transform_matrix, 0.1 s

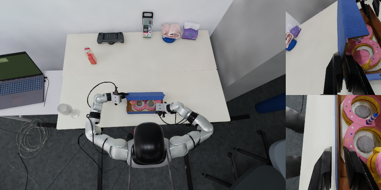R 223 -68 66, 0 70 -71, 100 -3 -3, 15. L 314 110 157, 19 -91 -37, -87 2 -49, 2. Camera 34 27 1016, 31 -1 -95, -4 -100 0
right matrix: 0.041 0.999 -0.002 0.223 0.709 -0.028 0.705 -0.068 0.704 -0.031 -0.709 0.066; gripper: 0.015
left matrix: -0.450 -0.873 0.186 0.314 -0.416 0.020 -0.909 0.110 0.790 -0.487 -0.373 0.157; gripper: 0.002

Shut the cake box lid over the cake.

right matrix: 0.037 0.999 0.002 0.223 0.707 -0.028 0.706 -0.073 0.706 -0.025 -0.708 0.073; gripper: 0.016
left gripper: 0.000
